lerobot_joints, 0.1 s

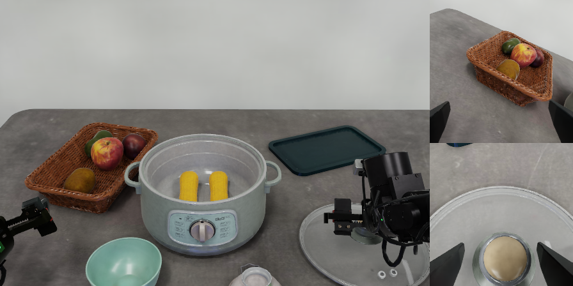R joints 10 53 17 -5 10 12, 275 -293 61, 73 -8 -68, -10 -99 0, 67. L joints 5 1 0 -11 7 -22, 239 305 117, 97 -1 -23, 8 -93 37, 88. Camera -331 -7 581, 86 -2 -50, -2 -100 0
{"right_j1.pos": 10.1, "right_j2.pos": 52.7, "right_j3.pos": 17.3, "right_j4.pos": -5.3, "right_j5.pos": 9.8, "right_j6.pos": 11.9, "right_grip.pos": 76, "left_j1.pos": 4.9, "left_j2.pos": 0.6, "left_j3.pos": 0.0, "left_j4.pos": -11.2, "left_j5.pos": 7.4, "left_j6.pos": -22.0, "left_grip.pos": 100}

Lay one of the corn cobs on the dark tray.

{"right_j1.pos": 10.0, "right_j2.pos": 52.6, "right_j3.pos": 17.5, "right_j4.pos": -6.8, "right_j5.pos": 8.6, "right_j6.pos": 11.7, "right_grip.pos": 78, "left_j1.pos": 4.9, "left_j2.pos": 0.6, "left_j3.pos": 0.0, "left_j4.pos": -11.2, "left_j5.pos": 7.4, "left_j6.pos": -22.0, "left_grip.pos": 100}
